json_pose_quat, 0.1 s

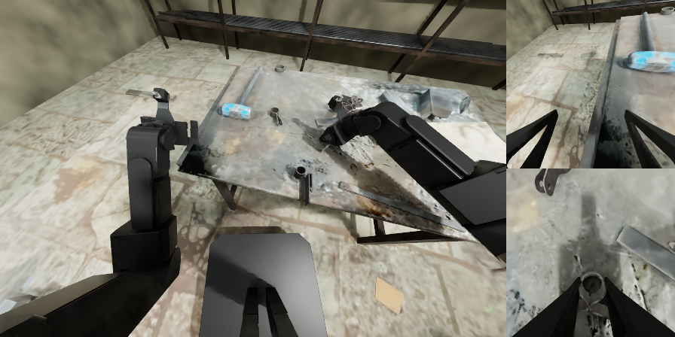R 573 -238 24, 42 29 -86, 58 -82 1, 36. L 569 269 87, 83 8 -56, 0 -99 -15, 99. Base. Camera 218 28 420, 49 1 -87, -1 -100 -1
{"right": {"position": [0.573, -0.238, 0.024], "rotation": [0.078, -0.919, -0.292, -0.253], "gripper": 0.036}, "left": {"position": [0.569, 0.269, 0.087], "rotation": [0.065, -0.882, 0.034, -0.466], "gripper": 0.099}, "base": [0.000, 0.000, 0.000]}

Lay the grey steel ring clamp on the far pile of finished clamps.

{"right": {"position": [0.574, -0.247, 0.025], "rotation": [0.070, -0.930, -0.269, -0.240], "gripper": 0.000}}
